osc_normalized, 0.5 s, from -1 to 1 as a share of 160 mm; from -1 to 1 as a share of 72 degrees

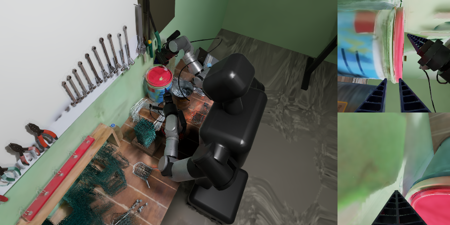R 612 -366 247, 62 0 -79, -76 27 -59, 0. L 437 -205 217, 68 -73 -12, 8 -9 99, 21. Camera 41 475 1211, 25 -46 -85, -88 -48 0

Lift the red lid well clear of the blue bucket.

[0.029, 0.014, -0.142, 0.000, 0.000, 0.000, 1.00, 0.084, -0.098, 0.000, 0.000, 0.000, 0.000, 0.61]
